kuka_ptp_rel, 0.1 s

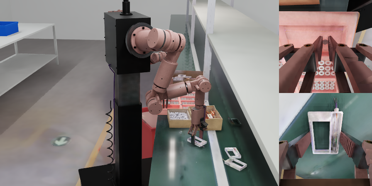R joints -103 112 110 -122 -7 104 53, 292 -320 20, 0 0 -100, -91 -41 0, 57. L joints -97 -112 150 -95 3 109 34, 285 129 44, 0 -1 -100, -95 32 0, 11. Torso joints 181. Base. Camera -445 -1708 849, 27 90 -34, 96 -29 0

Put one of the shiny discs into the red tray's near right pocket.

R: PTP_REL {A1 -0.12, A2 -0.07, A3 -0.10, A4 -0.04, A5 0.06, A6 0.01, A7 0.06}
R: GRIP(44.9)
L: PTP_REL {A1 0.03, A2 0.02, A3 0.00, A4 0.13, A5 0.00, A6 -0.20, A7 0.00}
L: GRIP(9.6)
